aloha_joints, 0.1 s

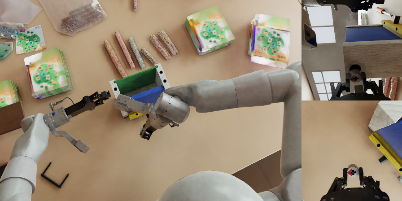R joints 75 30 -99 -107 120 49 -38, 321 22 102, 5 31 -95, 78 -61 -16, 23. L joints -55 38 95 -44 66 -50 71, 467 121 157, 15 -99 0, 0 0 -100, 24. Camera 130 64 1126, 27 -9 -96, -32 -95 0
[-0.962, 0.662, 1.652, -0.773, 1.158, -0.867, 1.239, 0.33, 1.310, 0.521, -1.735, -1.859, 2.087, 0.850, -0.668, 0.33]

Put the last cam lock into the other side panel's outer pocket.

[-0.962, 0.662, 1.652, -0.773, 1.158, -0.867, 1.239, 0.00, 1.305, 0.702, -1.656, -1.853, 2.153, 0.836, -0.505, 0.00]
